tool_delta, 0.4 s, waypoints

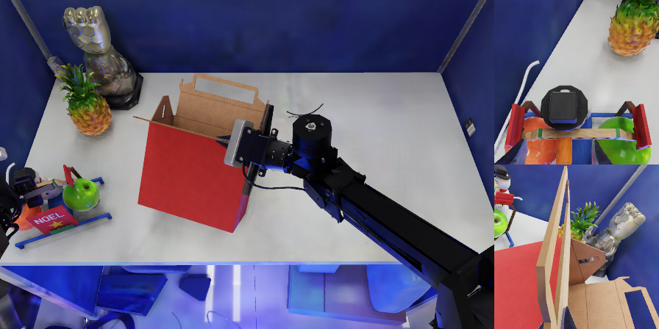R -44 582 410, -90 18 41, 26 -54 80, 3. L -446 635 337, -29 59 75, 93 0 36, 42. Camera 846, 0 85 52, 100 0 0

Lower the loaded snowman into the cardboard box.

R522456498498506462497 L500500500500500500501
